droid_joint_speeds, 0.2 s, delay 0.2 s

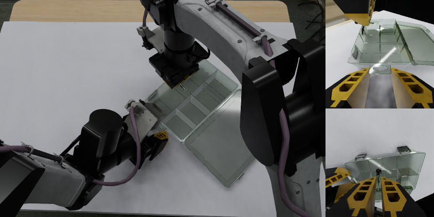R joints 29 126 109 -74 0 -8, 368 -21 82, -2 0 -100, 61 -79 -1, 7. L joints -30 93 14 47 13 7, 273 29 32, 60 -61 -52, -71 -70 1, 40. Camera -1 0 706, 43 2 -90, 1 -100 -1

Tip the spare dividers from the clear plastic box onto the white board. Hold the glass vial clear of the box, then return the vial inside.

[-0.20, 0.04, 0.25, -0.16, 0.03, -0.27, 0.97, -0.01, -0.25, 0.08, -0.38, -0.04, -0.13, 0.73]
